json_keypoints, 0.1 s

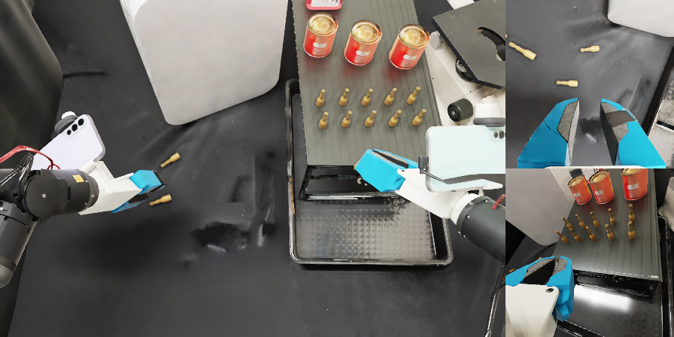R 352 -218 231, 70 38 -60, 16 -91 -39, 6. L 332 151 128, 38 -27 -88, 42 -80 43, 26. Camera 47 -20 886, 40 -1 -92, 1 -100 2
{"right": {"points": [267.8, -263.8, 302.7, 349.9, -206.2, 235.6, 354.0, -229.4, 225.5]}, "left": {"points": [286.5, 184.3, 234.1, 341.7, 133.1, 137.9, 322.5, 169.8, 118.3]}}

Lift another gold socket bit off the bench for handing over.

{"right": {"points": [273.5, -286.5, 304.9, 359.9, -239.2, 235.6, 362.8, -258.0, 229.4]}, "left": {"points": [299.5, 207.2, 216.6, 350.3, 164.6, 114.0, 321.6, 196.3, 97.0]}}
